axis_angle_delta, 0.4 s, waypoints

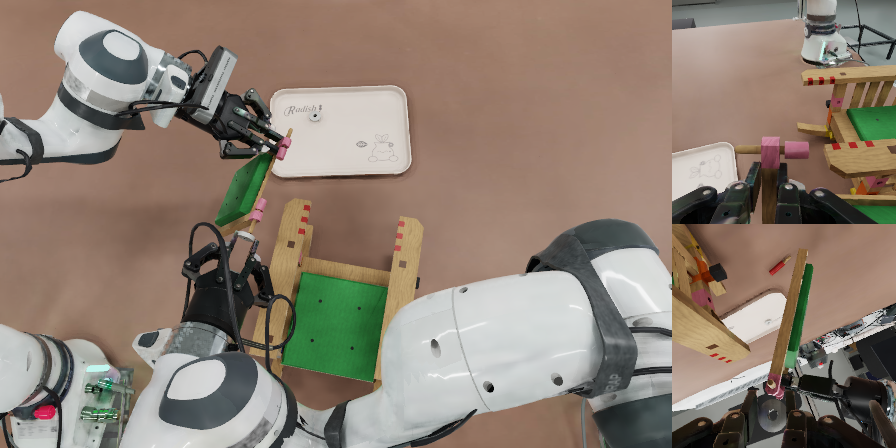R 169 162 282, 88 -15 -44, 31 90 32, 25. L 359 122 238, -25 -80 -55, -95 30 -1, 14. Camera -82 7 1034, 35 2 -94, -1 -100 -2

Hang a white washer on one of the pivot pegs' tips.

right position: 0.2 0.5 -3.0; rotation: -0.67 0.68 0.29 4.2; gripper: 0.0
left position: 0.0 -0.1 0.0; rotation: -0.30 0.80 -0.52 0.6; gripper: 0.0
